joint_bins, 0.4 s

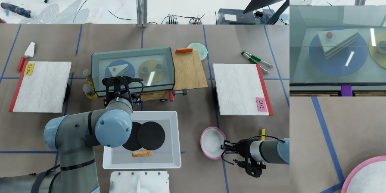R joints 11 -111 112 -34 97 -76, 203 -411 20, 8 19 -98, 36 91 21, 19. L joints -16 -131 -113 -74 -66 -84, 407 52 216, 57 5 -82, 8 -100 0, 17. Camera 177 -26 811, 35 -1 -94, -2 -100 0

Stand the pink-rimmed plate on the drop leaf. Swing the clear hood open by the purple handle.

127 126 130 126 127 129 0 128 129 126 129 128 128 0
